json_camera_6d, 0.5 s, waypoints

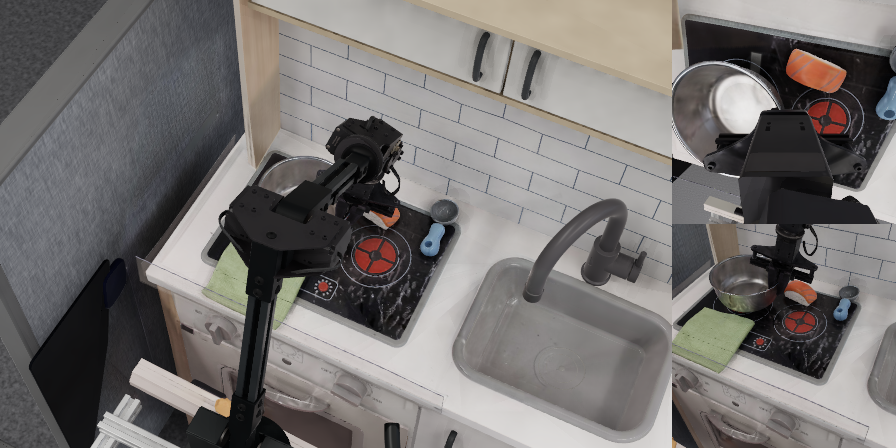R 15 -16 1289, -21 50 84, 94 35 2, 6. Camera 1190, 2 -55 -83
{"arm": {"position": [0.015, -0.016, 1.289], "rotation": [0.285, -0.792, 0.541, 0.935, 0.353, 0.024], "gripper": 0.006}}

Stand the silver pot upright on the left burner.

{"arm": {"position": [0.006, -0.016, 1.305], "rotation": [0.285, -0.793, 0.539, 0.934, 0.355, 0.029], "gripper": 0.000}}
